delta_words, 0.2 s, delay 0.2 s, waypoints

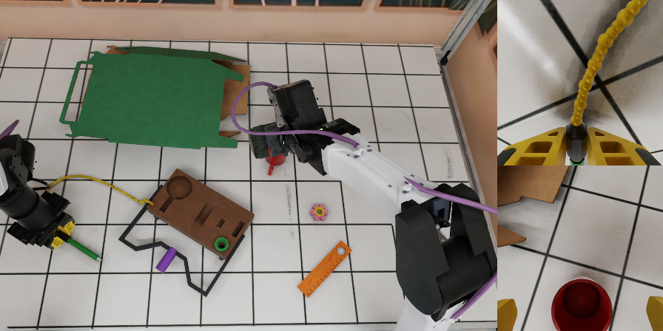R 101 765 450, -18 82 55, 95 0 31, 84. L -331 838 247, 19 97 -12, 50 1 86, 13. Camera 859, 4 90 44, 100 -5 0

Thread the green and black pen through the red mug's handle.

R right 3 down 35 near 6 tipnear 1 cw 2 tipright 1 open 1 L right 4 up 70 away 27 tipaway 1 cw 1 close 13
